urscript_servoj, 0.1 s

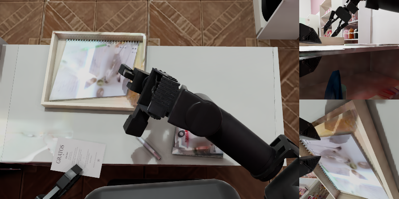R joints -25 -18 50 -105 84 -14 62, 451 88 61, 55 40 -73, 16 81 56, 32. L joints 49 18 22 -96 -106 -45 58, 155 238 2, 76 -64 -9, -7 6 -100, 26. Camera 148 -2 860, 26 3 -97, 2 -100 -3
servoj([-0.4359, -0.3068, 0.8795, -1.8286, 1.4580, -0.2367, 1.0799]) # right
rq_move(176) # right
servoj([0.8523, 0.3207, 0.3910, -1.6668, -1.8565, -0.7922, 1.0106]) # left
rq_move(191) # left

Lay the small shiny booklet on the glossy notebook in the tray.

servoj([-0.4389, -0.3115, 0.8699, -1.8610, 1.4404, -0.2422, 1.1147]) # right
rq_move(175) # right
rq_move(193) # left
